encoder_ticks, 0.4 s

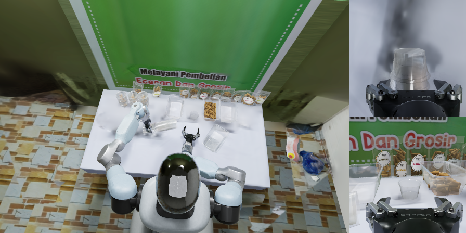R joints -28 69 -53 75 51 21 68, 584 -92 63, 96 -15 -25, -15 -99 0, 92. L joints 15 -62 10 -60 -150 -27 -78, 564 223 29, 5 -20 -98, 97 23 0, 91. Camera -90 11 1477, 47 2 -88, 8 -100 2
1731,2838,1451,2902,2628,2289,2819,92,2219,1339,2163,1370,338,1743,1159,91

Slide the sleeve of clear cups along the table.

1731,2838,1451,2902,2628,2289,2819,92,2224,1350,2156,1369,335,1747,1159,90
